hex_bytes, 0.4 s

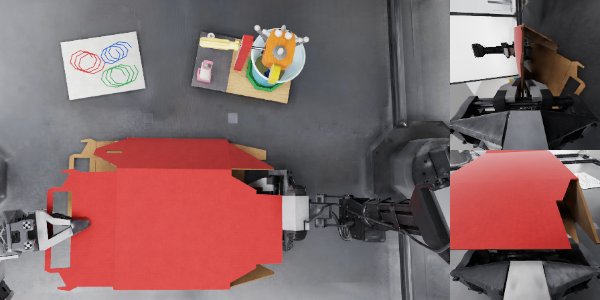R 84 853 -63, -91 42 0, 0 0 100, 56. L -189 749 -84, 98 20 9, -20 98 0, 2. Camera 867, 7 100 6, 100 -7 0

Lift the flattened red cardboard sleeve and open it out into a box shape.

8198017F98008008000006CA7558096EF7FA809FFF
